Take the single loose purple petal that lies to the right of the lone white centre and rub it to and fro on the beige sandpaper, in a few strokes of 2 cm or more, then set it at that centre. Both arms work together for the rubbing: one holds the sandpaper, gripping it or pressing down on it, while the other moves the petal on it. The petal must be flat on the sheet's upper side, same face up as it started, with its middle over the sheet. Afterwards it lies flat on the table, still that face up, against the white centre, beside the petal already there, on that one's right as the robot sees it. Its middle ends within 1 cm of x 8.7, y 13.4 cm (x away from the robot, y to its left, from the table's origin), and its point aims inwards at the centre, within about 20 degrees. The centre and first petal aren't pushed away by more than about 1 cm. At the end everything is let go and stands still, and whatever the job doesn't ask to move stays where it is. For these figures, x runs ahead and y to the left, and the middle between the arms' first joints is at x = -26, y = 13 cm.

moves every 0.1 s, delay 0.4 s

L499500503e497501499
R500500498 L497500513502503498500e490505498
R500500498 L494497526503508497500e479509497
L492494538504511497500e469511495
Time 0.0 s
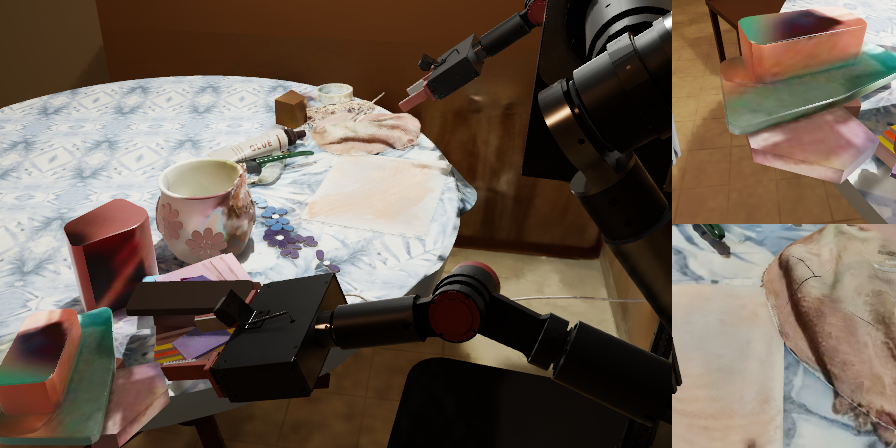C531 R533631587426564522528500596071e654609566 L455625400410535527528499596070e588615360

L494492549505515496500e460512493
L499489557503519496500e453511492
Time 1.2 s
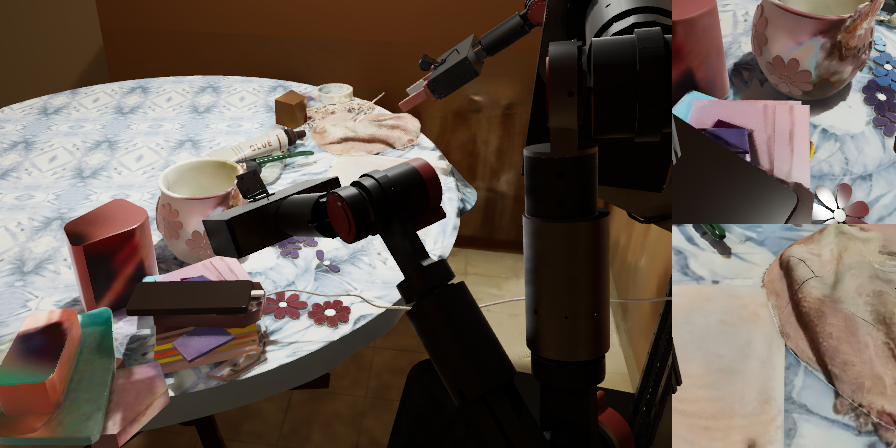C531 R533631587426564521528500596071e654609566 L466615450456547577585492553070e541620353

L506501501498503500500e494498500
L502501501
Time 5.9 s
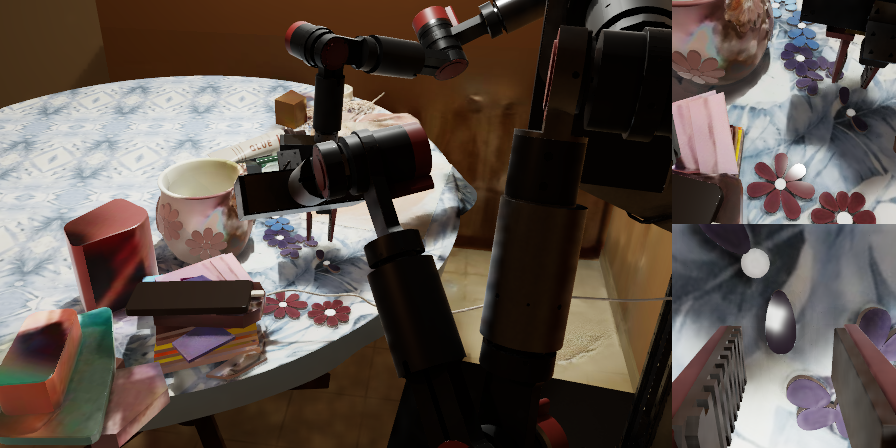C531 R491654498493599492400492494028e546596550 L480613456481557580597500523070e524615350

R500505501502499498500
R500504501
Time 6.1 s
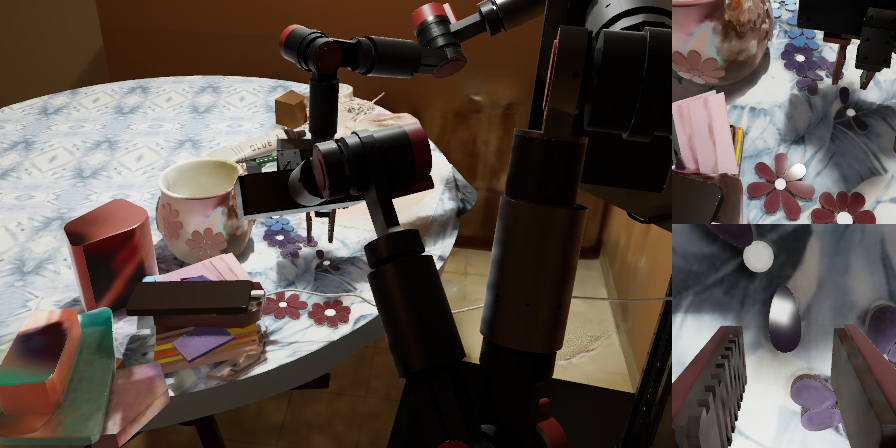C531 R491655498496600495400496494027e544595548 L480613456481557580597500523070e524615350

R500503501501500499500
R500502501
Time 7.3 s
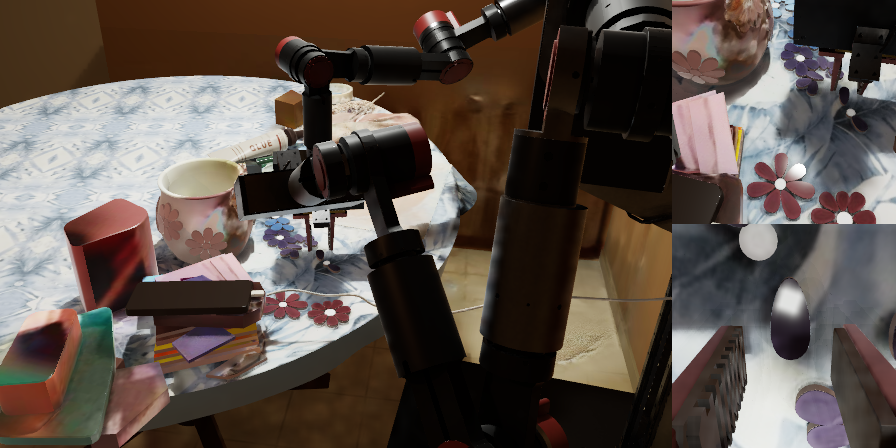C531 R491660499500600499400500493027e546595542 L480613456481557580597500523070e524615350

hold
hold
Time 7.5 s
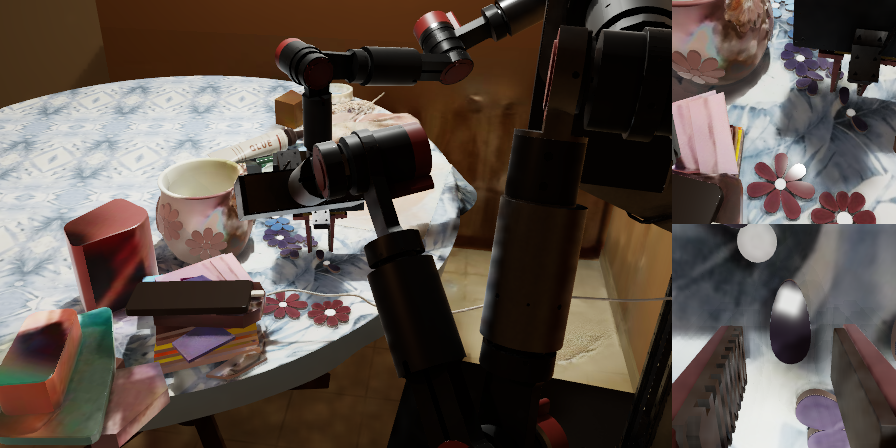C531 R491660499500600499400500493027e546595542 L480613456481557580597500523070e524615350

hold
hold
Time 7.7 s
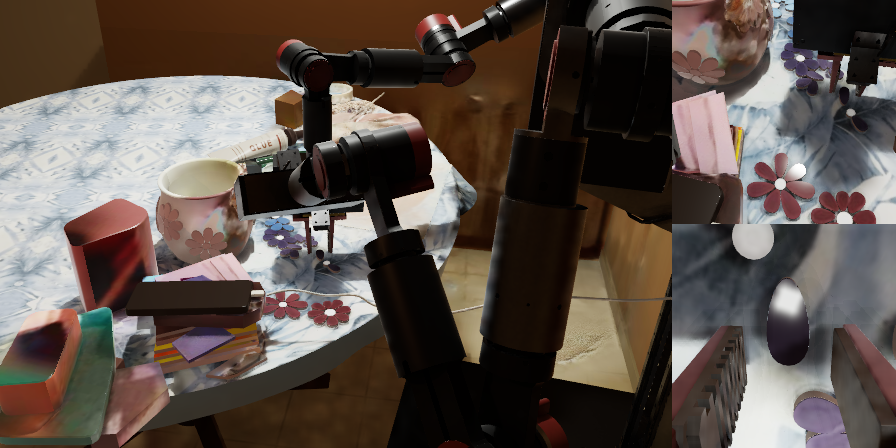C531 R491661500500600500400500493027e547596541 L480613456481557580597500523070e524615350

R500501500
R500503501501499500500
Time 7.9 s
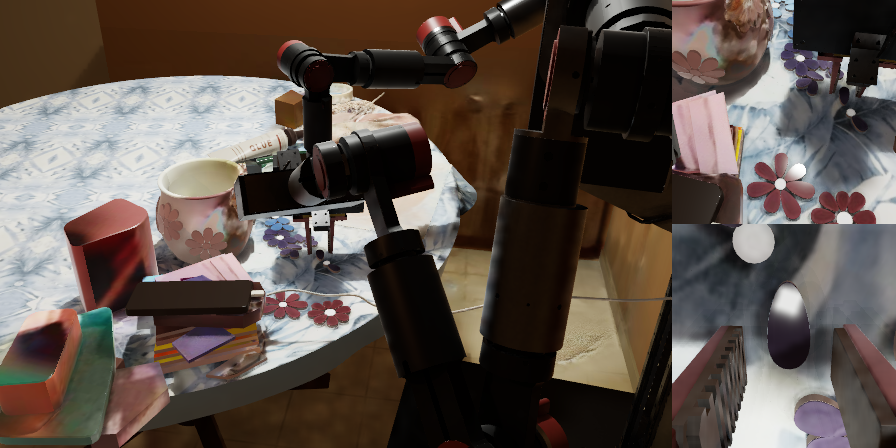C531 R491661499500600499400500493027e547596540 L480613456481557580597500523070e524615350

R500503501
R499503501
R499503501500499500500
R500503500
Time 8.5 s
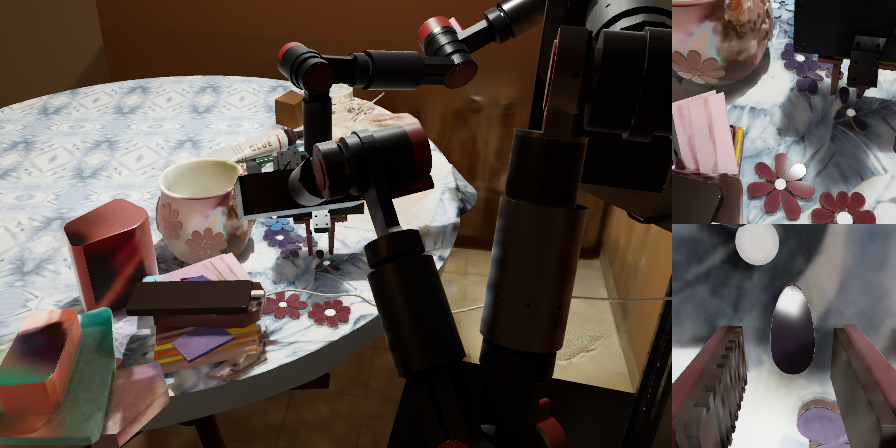C531 R491662499501600500400501493027e547596540 L480613456481557580597500523070e524615350

R500503500e504503495
Re505503495
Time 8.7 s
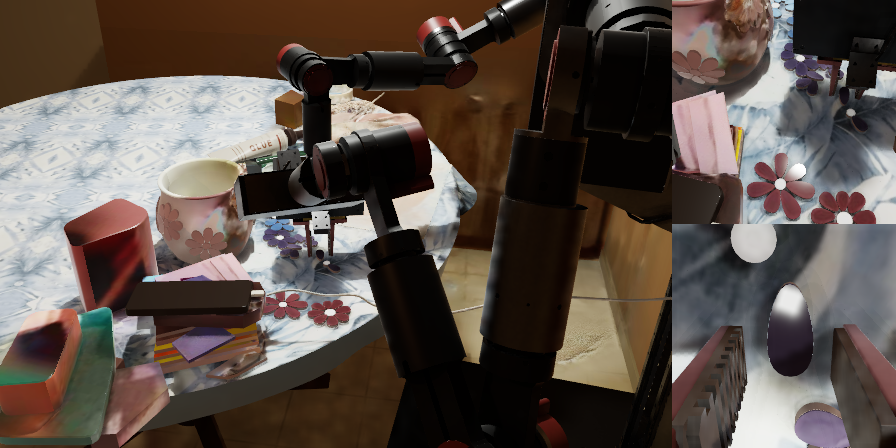C531 R491663500500600500400500492027e547596540 L480613456481557580597500523070e524615350

hold
hold
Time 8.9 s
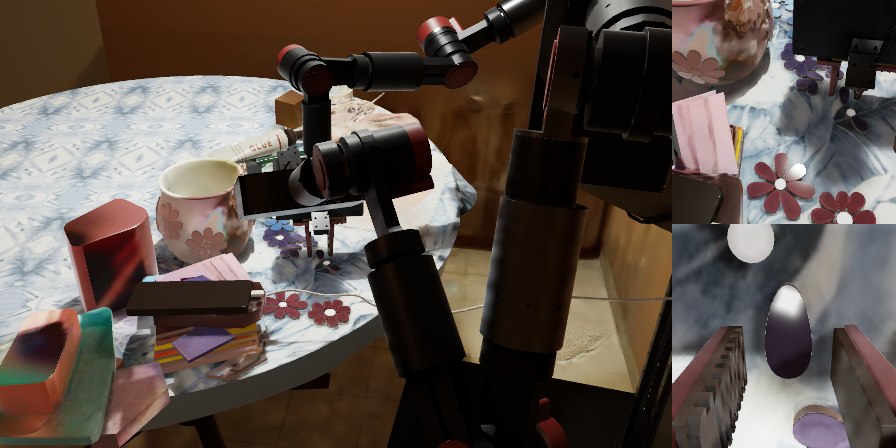C531 R491663500500600500400500492027e547596540 L480613456481557580597500523070e524615350

hold
hold
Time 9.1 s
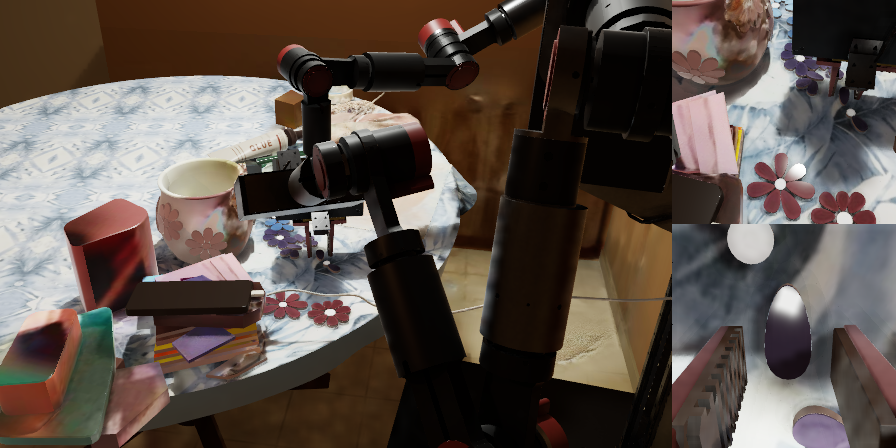C531 R491663499500600500400500491027e548596539 L480613456481557580597500523070e524615350

R499497500499500500493
R499493500499500500493
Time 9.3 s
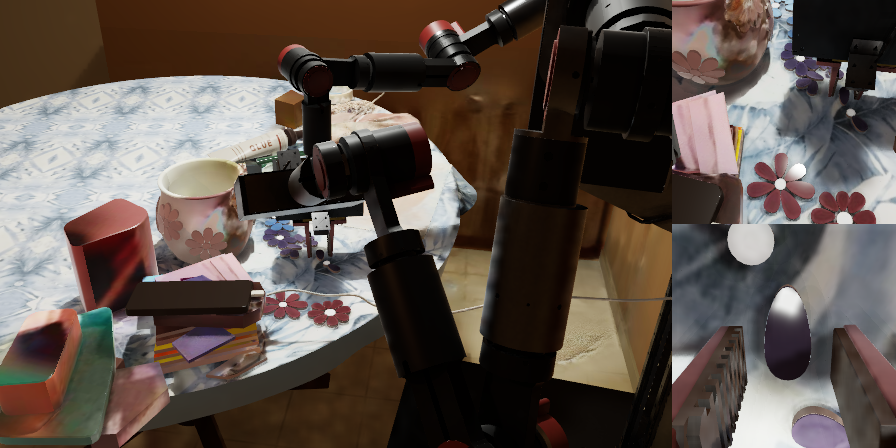C531 R491663499500600500400500491027e548596538 L480613456481557580597500523070e524615350

R500496500
hold
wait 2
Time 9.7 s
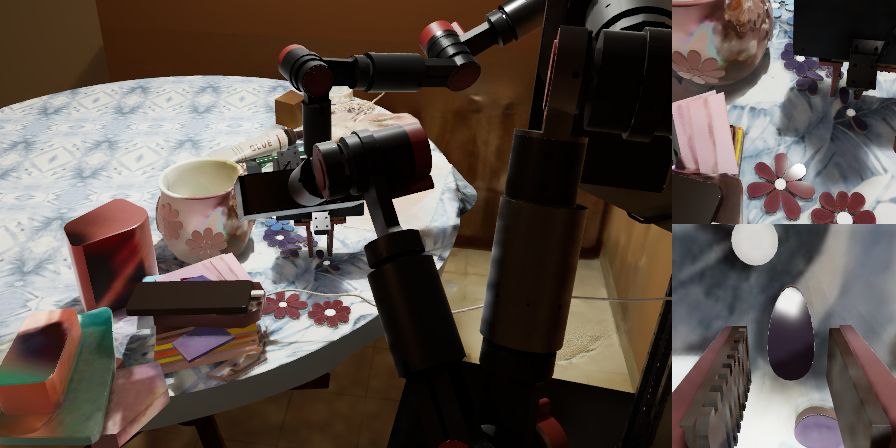C531 R491663499500600500400500491023e548596539 L480613456481557580597500523070e524615350

R499500500500500500479
R500500500500500500479
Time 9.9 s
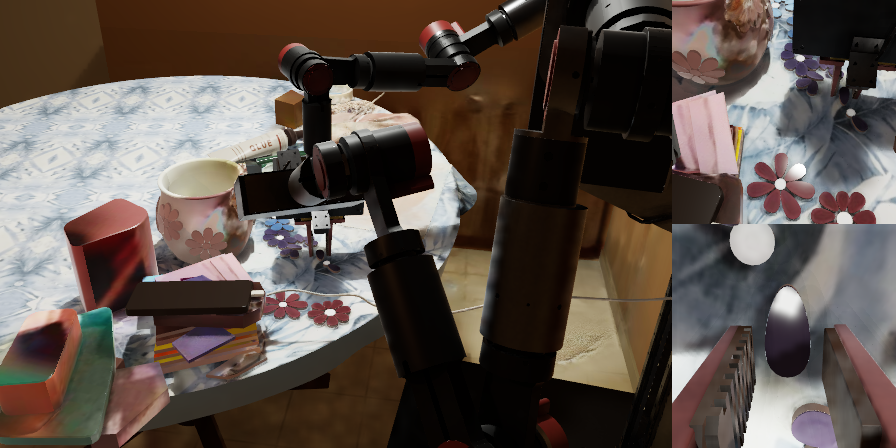C531 R491662499500600499400500491022e548596539 L480613456481557580597500523070e524615350

R500499500500500500488
R500500500500500500491
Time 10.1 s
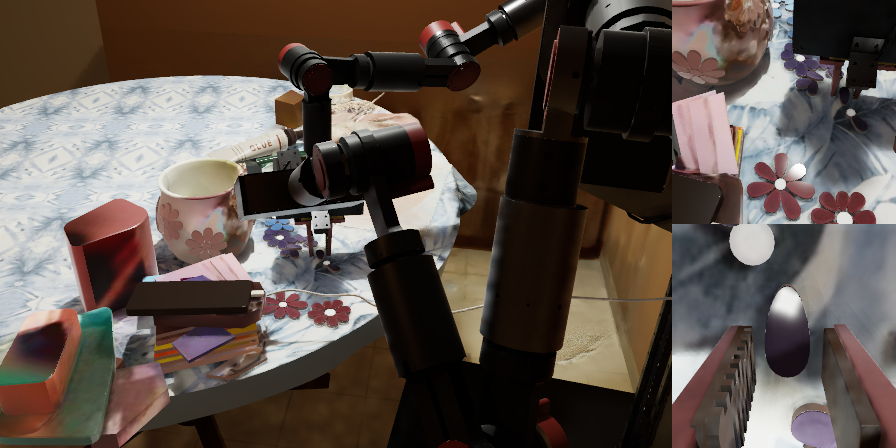C531 R491662499500600499400500491021e548596539 L480613456481557580597500523070e524615350

R500500500501500500491
R500500500500500500491
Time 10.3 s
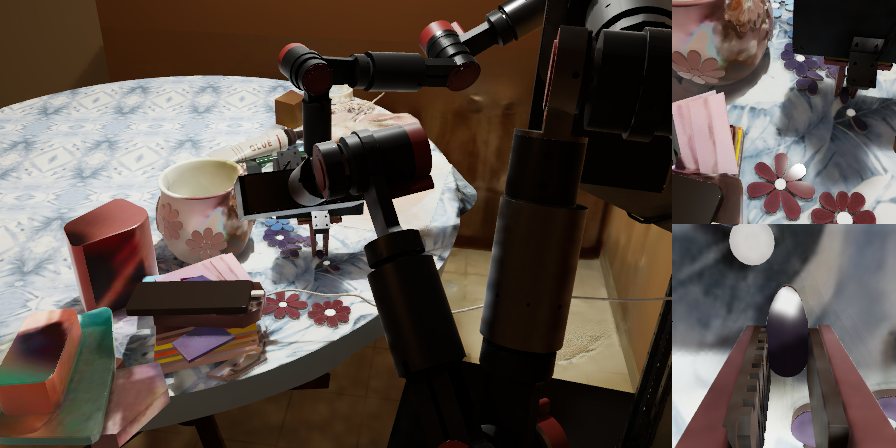C531 R491662499500600499400500491011e548596539 L480613456481557580597500523070e524615350

R499495501
R500490500
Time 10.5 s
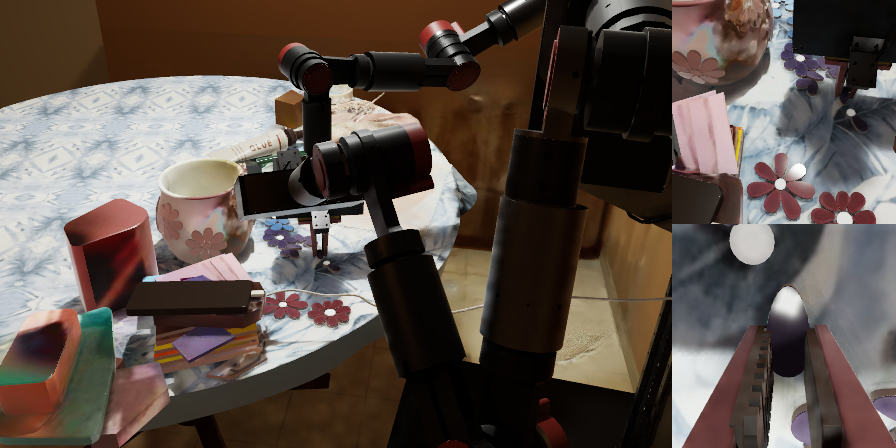C531 R491662499500600500400500491010e548596539 L480613456481557580597500523070e524615350

R501488501
R501487504
R501486505
R501491503
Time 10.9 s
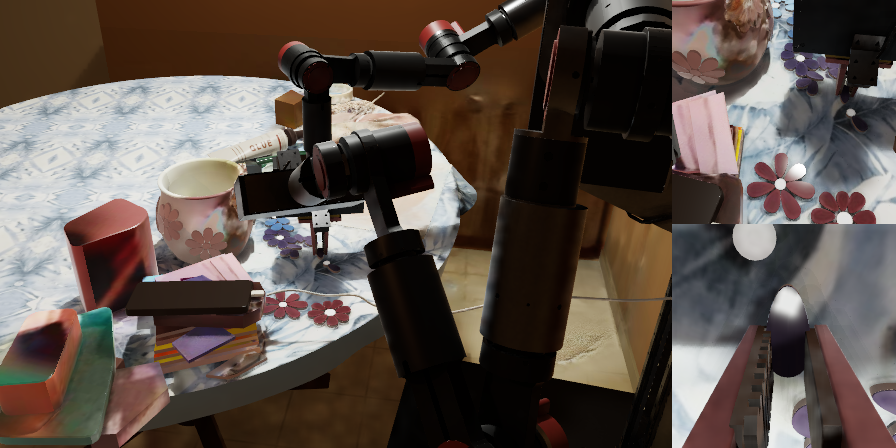C531 R491661500500600500400500491010e548596539 L480613456481557580597500523070e524615350

R500497500
Re502501495
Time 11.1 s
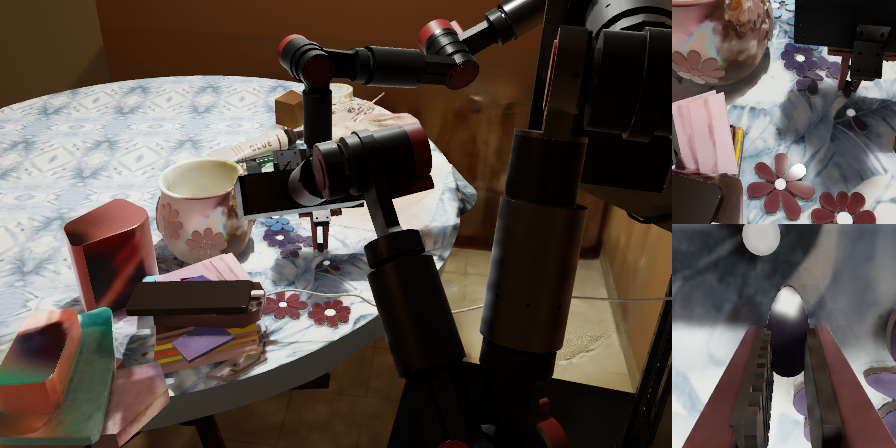C531 R491659500500600500400500491010e548596539 L480613456481557580597500523070e524615350

hold
hold
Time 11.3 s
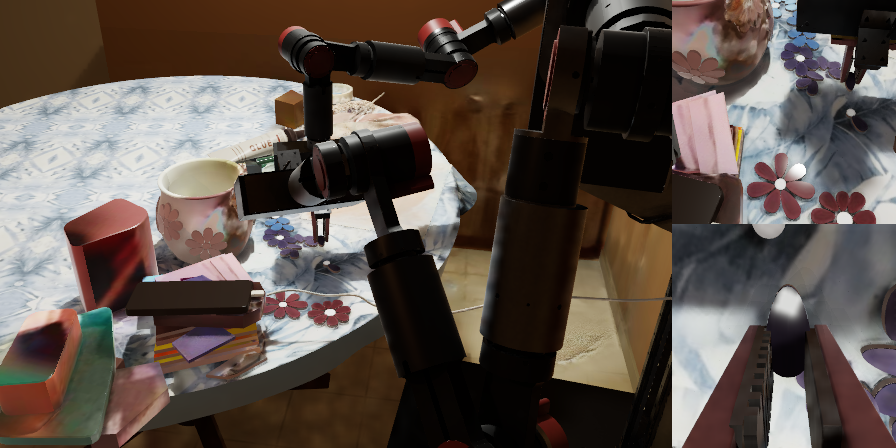C531 R491656501500600500400500491010e547596540 L480613456481557580597500523070e524615350

hold
hold
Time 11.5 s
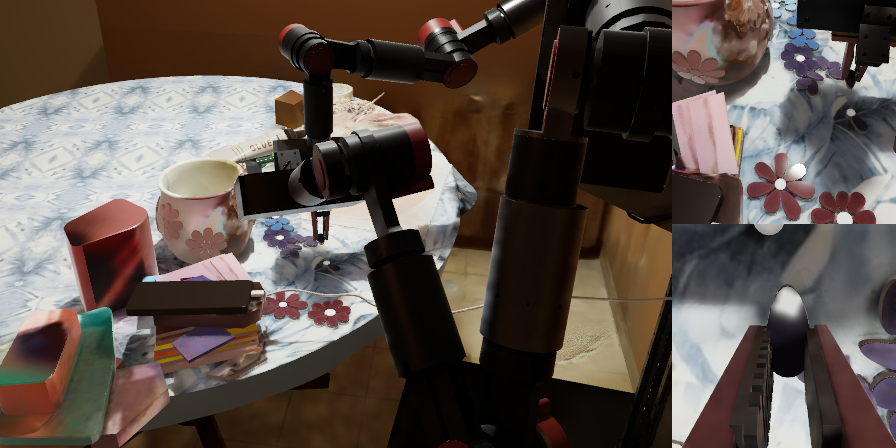C531 R491655501500600499400500491010e547596540 L480613456481557580597500523070e524615350

hold
R500500507500502500491e501503505
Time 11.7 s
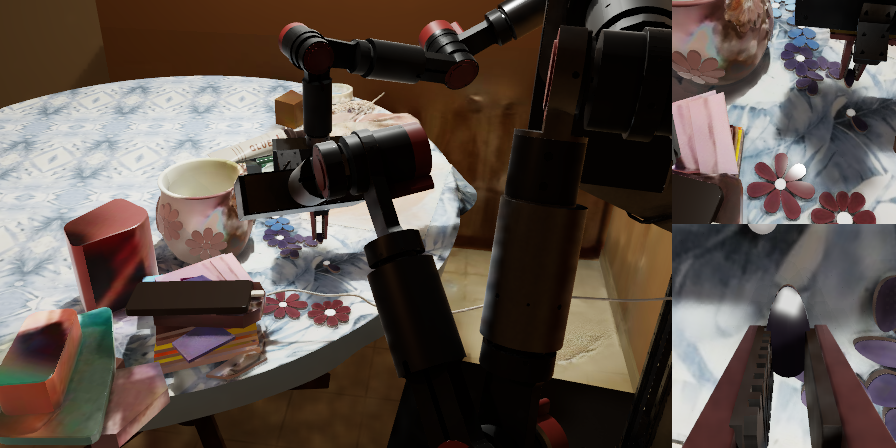C531 R491655501500600499400500491010e548596539 L480613456481557580597500523070e524615350

R499502524499506501491e503509521
R500504545498512501491e507517540
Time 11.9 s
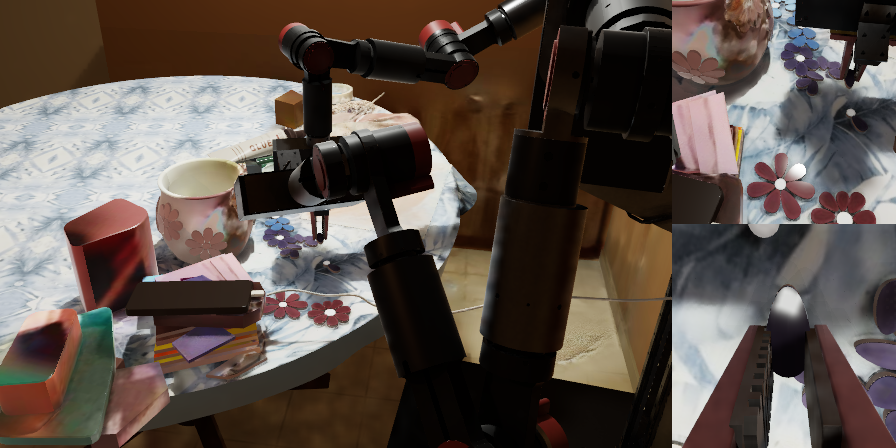C531 R491655501500600499400500491010e548596539 L480613456481557580597500523070e524615350

R507506564497516501491e513522556
R518506575498516501491e521523567
R530507578500515499491e529520570
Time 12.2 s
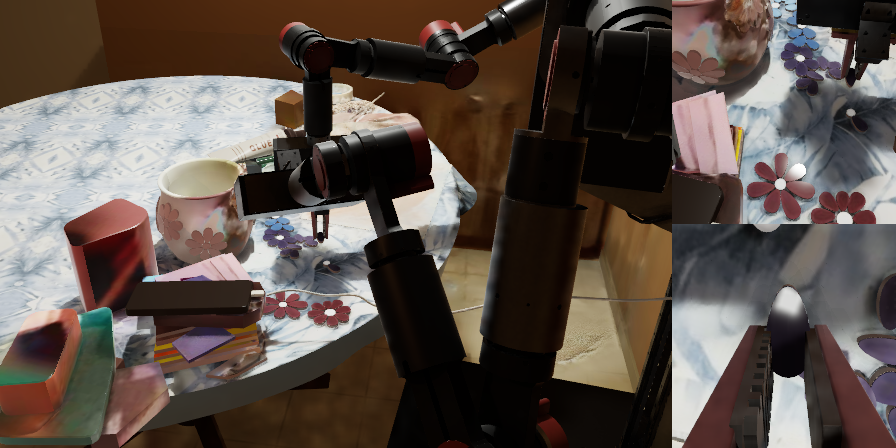C531 R491655503500600499400499493010e548597542 L480613456481557580597500523070e524615350

R539506574502513498491e534514567
R543505564503510499491e536509559
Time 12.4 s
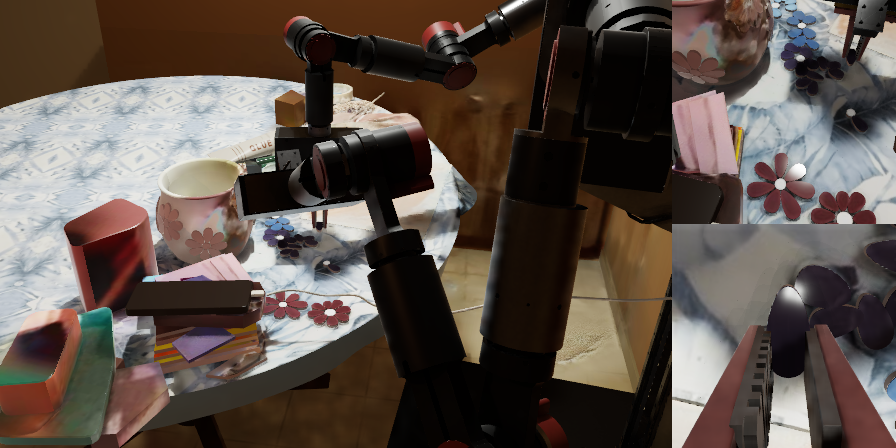C531 R491656514498600497400498504010e550601551 L480613456481557580597500523070e524615350

R540504549503507498491e532505546
R527502530502504498491e521502527
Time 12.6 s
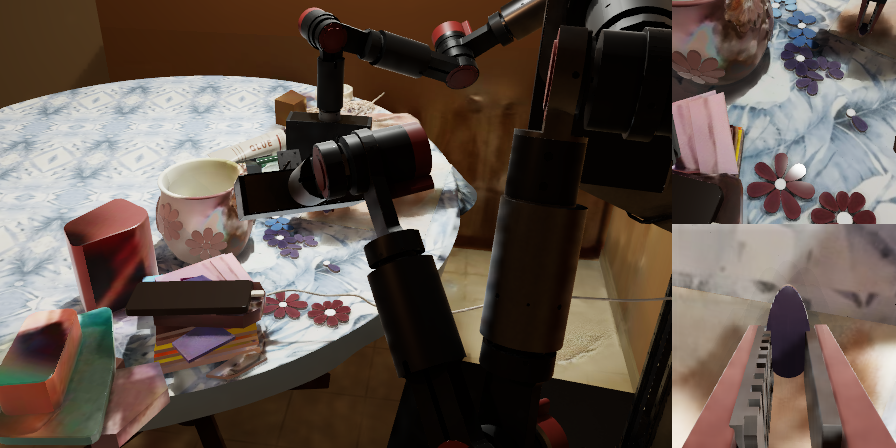C531 R496657529497600496401498516010e555605565 L480613456481557580597500523070e524615350

R510500512e509501510
R502500503
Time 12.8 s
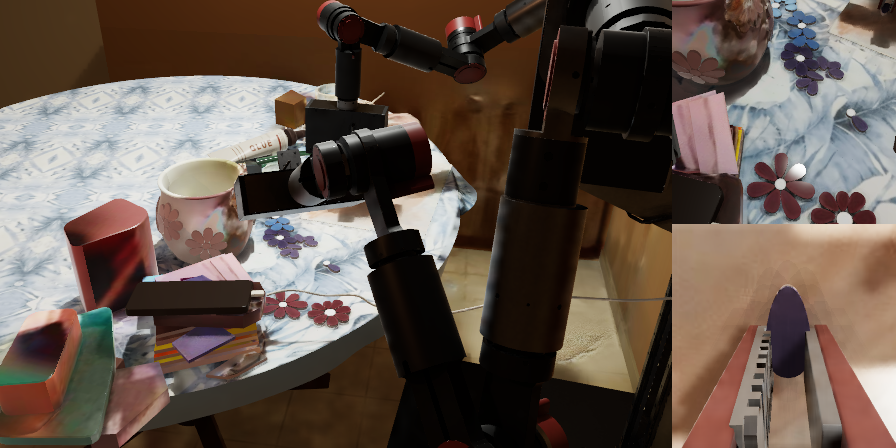C531 R504658544498600497403499524010e562608578 L480613456481557580597500523070e524615350

hold
hold
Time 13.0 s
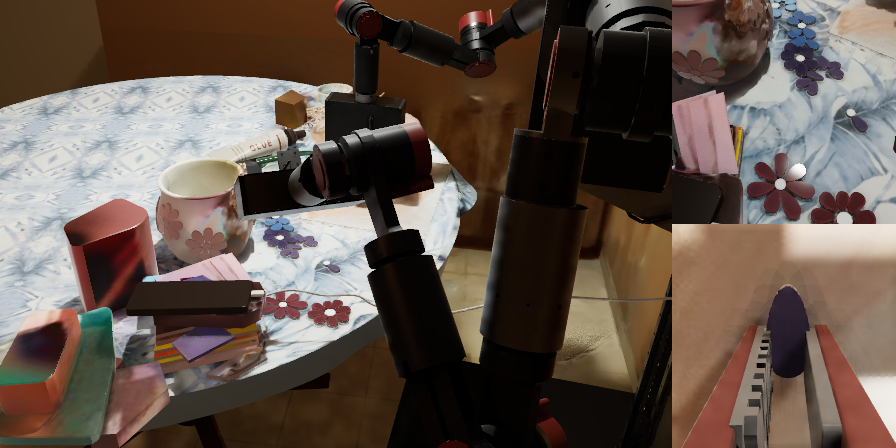C531 R512658553500600500404500529010e568609587 L480613456481557580597500523070e524615350

hold
L500502502e499500501
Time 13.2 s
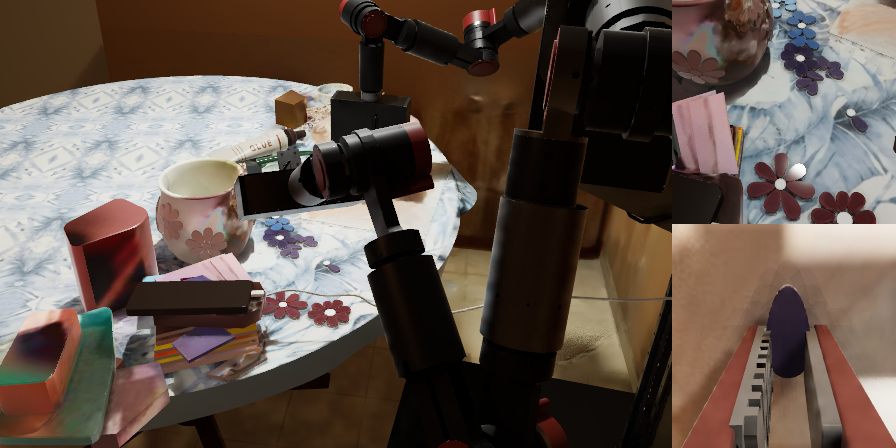C531 R514658555500600500404500529010e569609588 L480613456481557580597500523070e524615350

L499507508500501499500e498501505
L498513516499502497500e496503513
L498518524499503496500e493505521
L499523533499504496500e493505526
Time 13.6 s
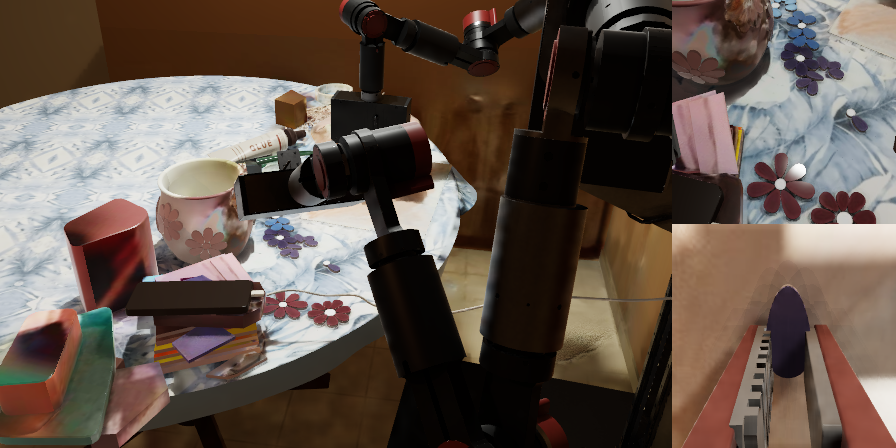C531 R514659555500600500404500529010e569609588 L480613456481557580597500523070e524615350

L502527540498505495500e491505531
L506529546498506495500e489504536
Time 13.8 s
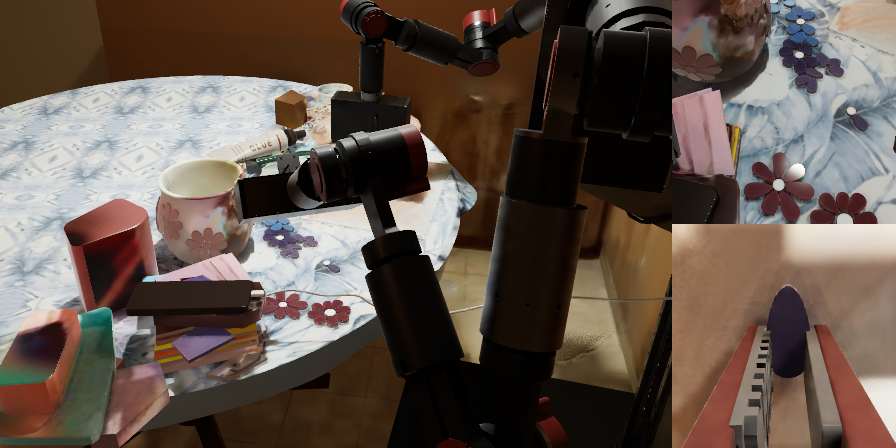C531 R514659554500600500404500529010e569609588 L480615457482558580597499523070e524615351

L510529551497508496500e489502540
L514530554496509497500e488499544
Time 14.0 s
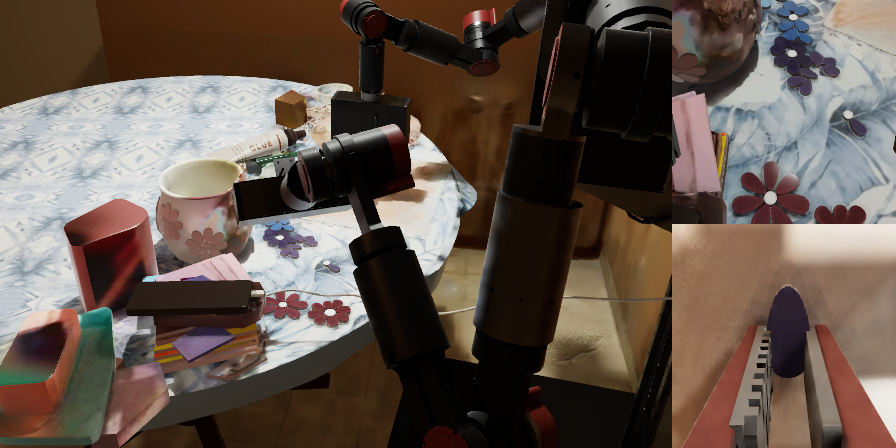C531 R514659554500600500404500529010e570609588 L480620464486559579598496520070e523616357

L518528556496510498500e488496545
L522527556495511499500e488493547
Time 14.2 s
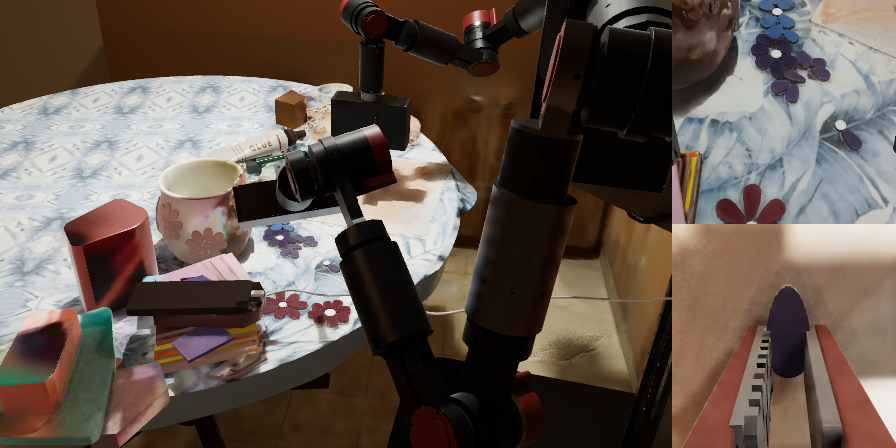C531 R514659554500600500404500529010e570609588 L481627473492561579598492516070e521617364

L525525554495512500500e489490547
L526522551494512502500e490487546
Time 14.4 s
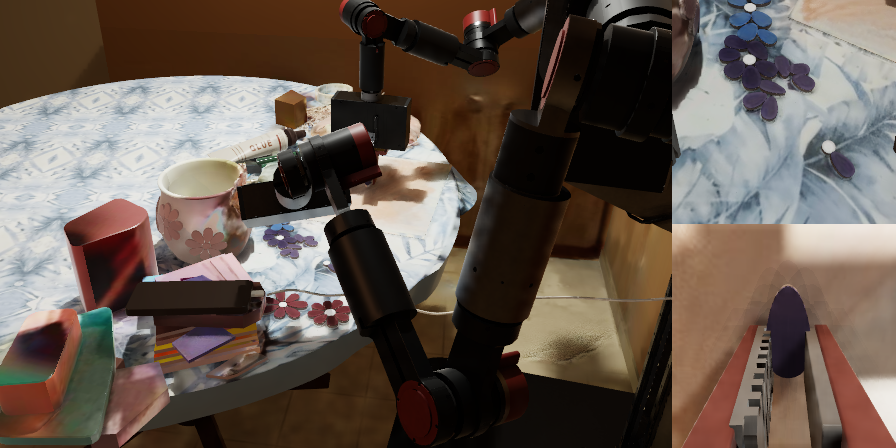C531 R514659554500600500404500529010e570609588 L483634484499564577599489510070e518618373

L526520546494511503500e491485545
L524517540494511505500e494483541
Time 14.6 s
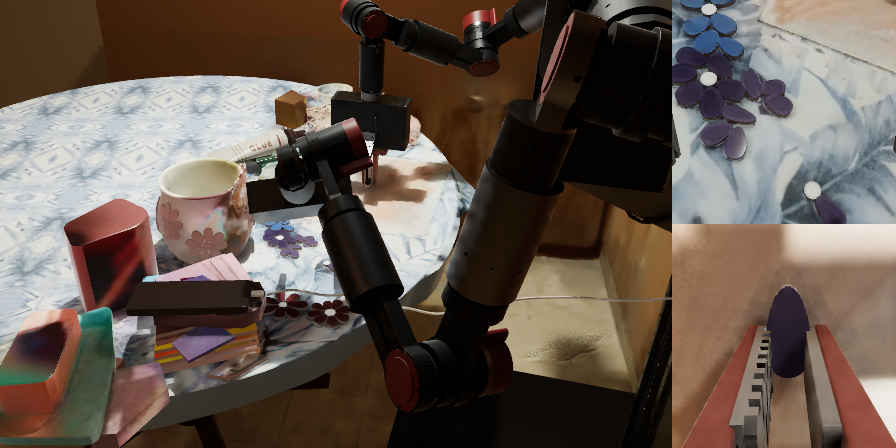C531 R514659554500600500404500529010e570609588 L488641496506566575599488503070e516617382

L521515534494511505500e495482538
L517512529495509505500e496482534
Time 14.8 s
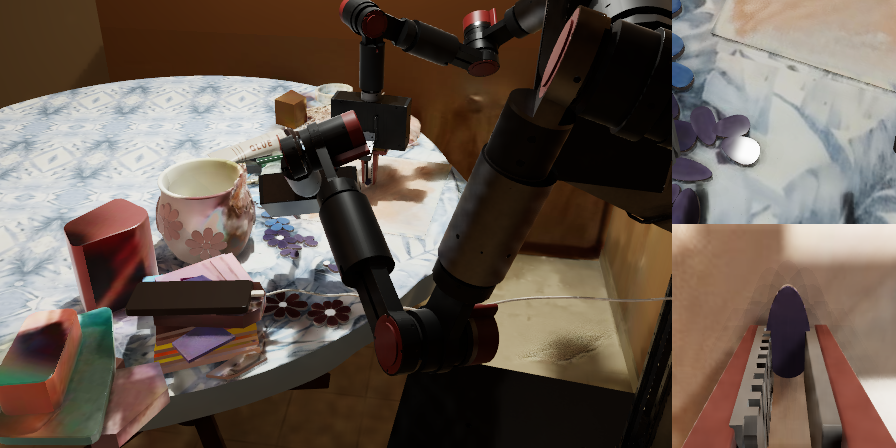C531 R514659554500600500404500529010e570609588 L493646506512570571599489495070e514614392

L514509523495508506500e498484528
L510507517496507505500e499486523
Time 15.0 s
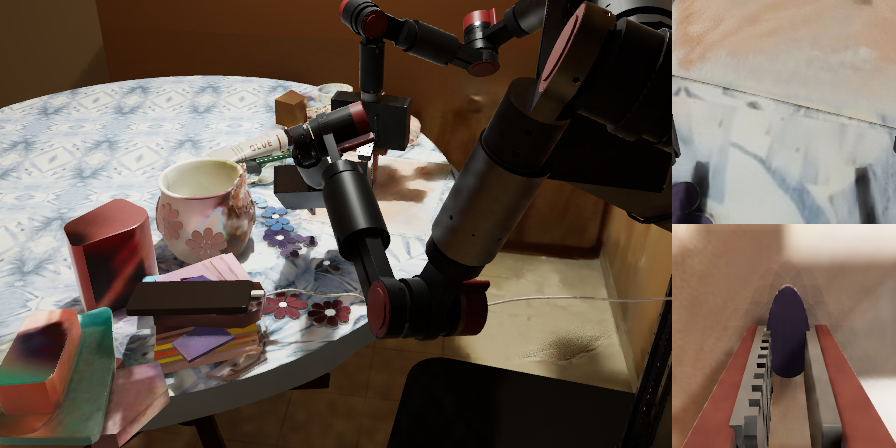C531 R514659554500600500404500529010e570609588 L499651516516573566599491487070e512611402

L506504512498504504500e499490516
L503502506499502502500e499494508
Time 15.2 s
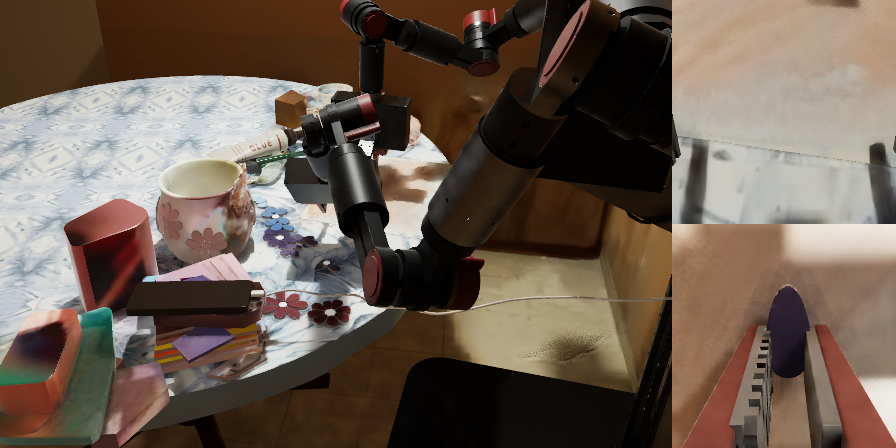C531 R514659554500600500404500529010e570609588 L503654522518577562598494480070e512608409

L502501502e500497504
hold
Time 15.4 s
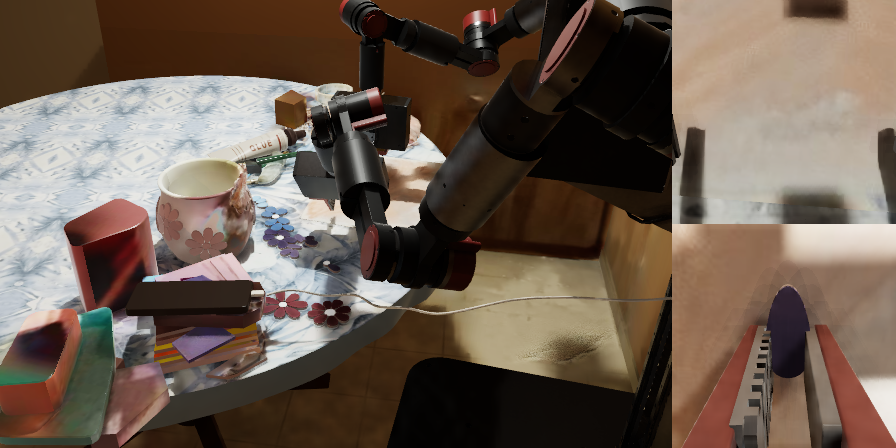C531 R514659554500600500404500529010e570609588 L506656526518579559597496475070e511605414

hold
hold
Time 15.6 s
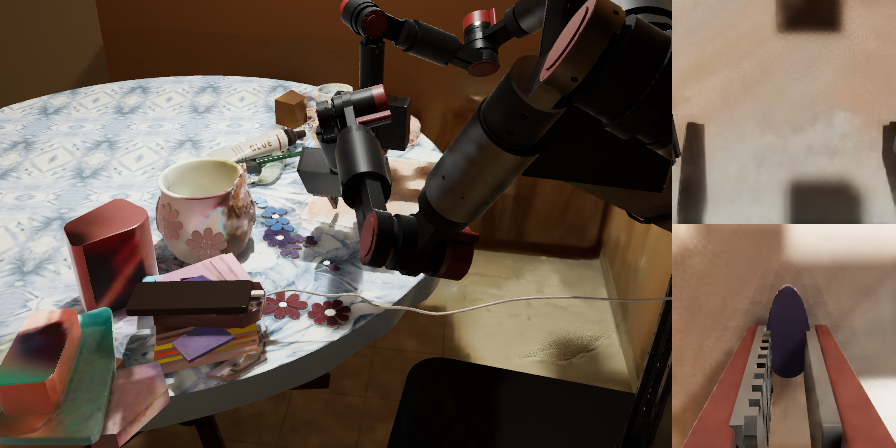C531 R514659554500600500404500529010e570609588 L507657528517581556596499472070e511603418

hold
R499501499 L500502500
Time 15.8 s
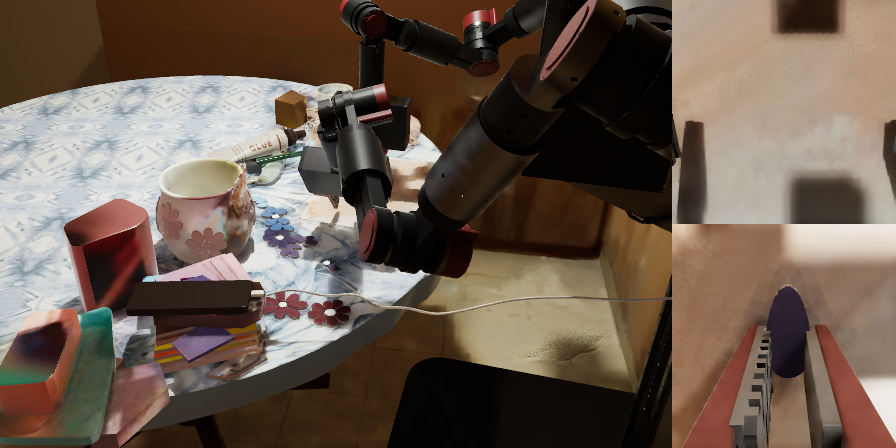C531 R514659554500600500404500529010e570609588 L508658529517581556596499471070e511602418

R499502499 L500505500
R500503500 L500505500e515506505
R500503500 L500504500e519508507
L502503500
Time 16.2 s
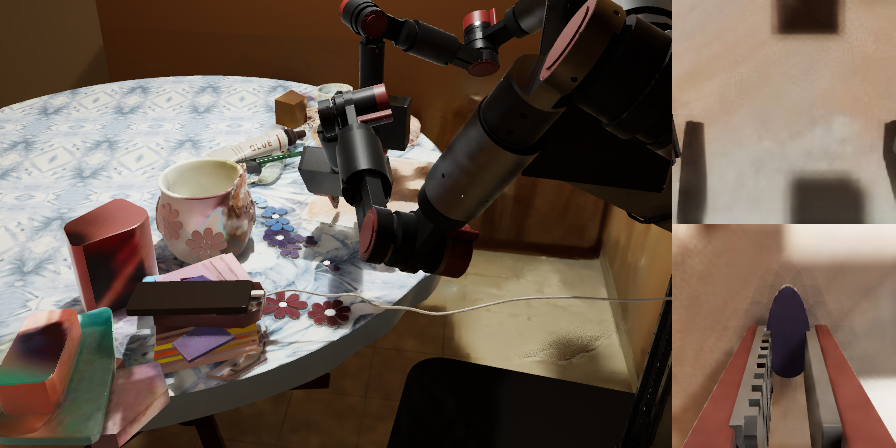C531 R514659554500600500404500529010e570609588 L508658529517581556596499471070e511602418

R500501500 L501503500
R500502500 L500504500
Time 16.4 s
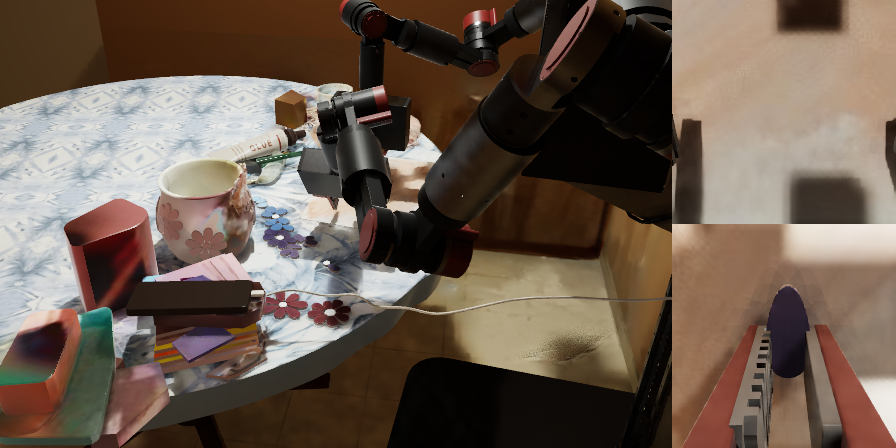C531 R514659554500600500404500529010e570609588 L507658529517581556596500471070e512603418

R500502501 L500504500e514504506
R500502500 L500503500e516504507
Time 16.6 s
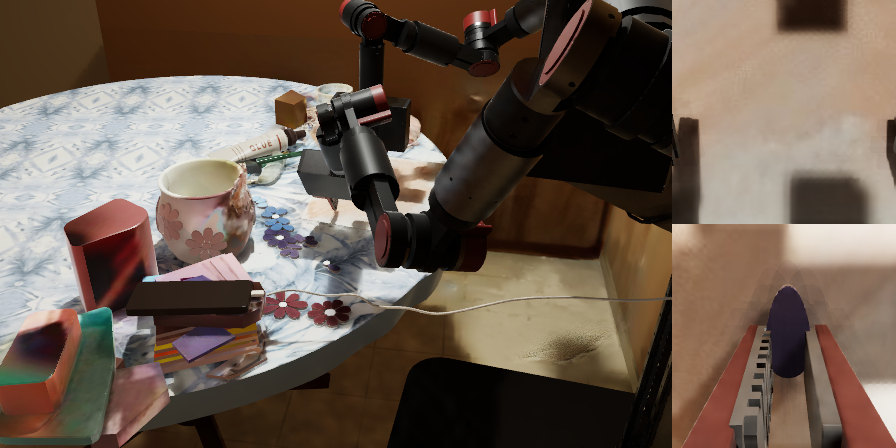C531 R514659554500600500404500529010e570609588 L507659529517581556596500471070e515604419

R500502500 L502503500
L501503500
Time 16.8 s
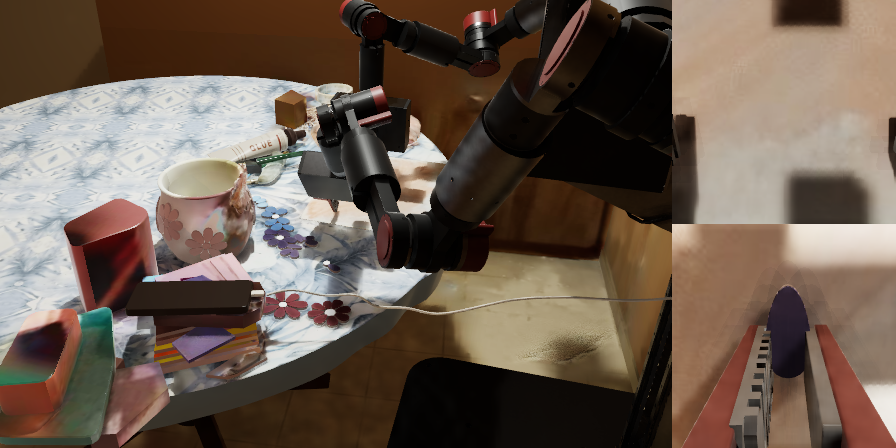C531 R514659554500600500404500529010e570609588 L507660529517581556596499471070e516605420

R500501500 L500502500
R500502500 L500502500
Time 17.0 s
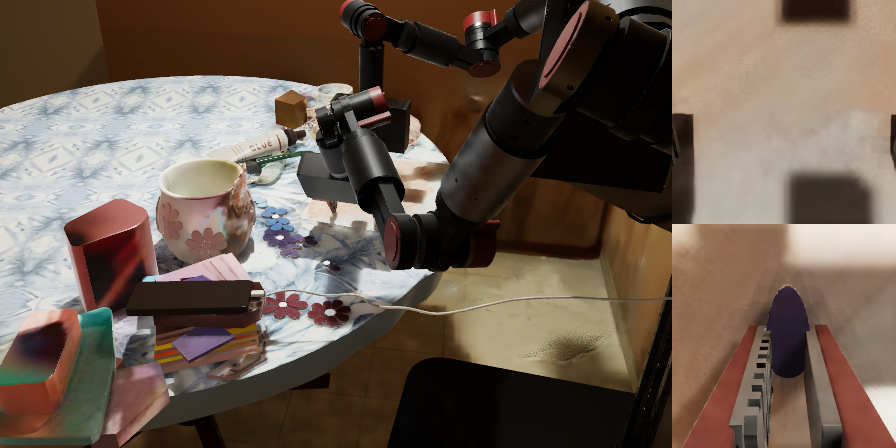C531 R514660554500600499404500529010e570610588 L507660529517581556596500471070e519605421

R500502500 L500503499e506502502
R500502500 L500503498e507502502
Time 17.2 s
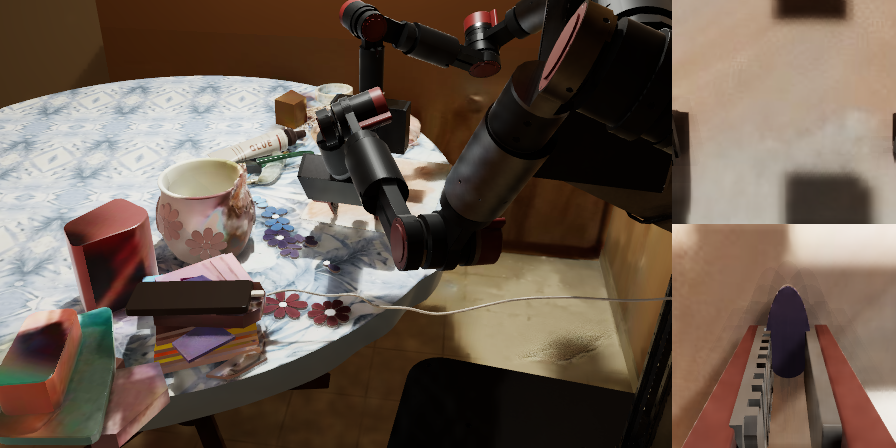C531 R514660554500600499404500529010e570610588 L507661529517581556596500471070e520606421

R500503500 L500503499
R500503500 L500504498
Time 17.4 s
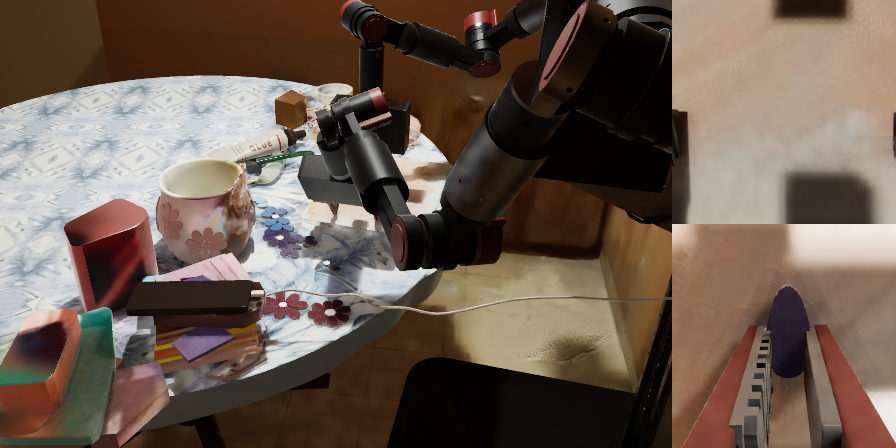C531 R514660554500600499404500529010e570610588 L507661529517581556596500471070e520606421

L500503499
L500502499
